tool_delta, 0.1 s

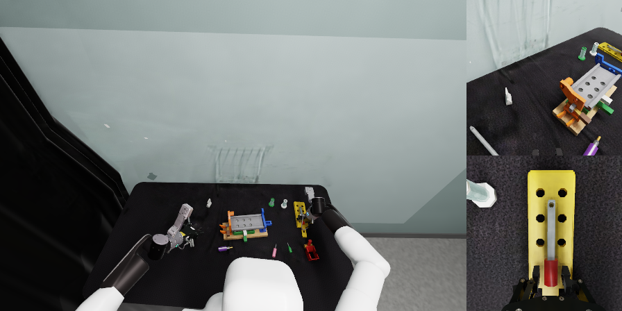R 422 1163 645, 1 96 29, 100 1 -6, 29. L -143 1019 519, 46 62 64, 81 0 -58, 23. Camera 1197, 2 71 70, 100 -3 0

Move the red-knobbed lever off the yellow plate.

R500500504500500501471 L500500500500500500501
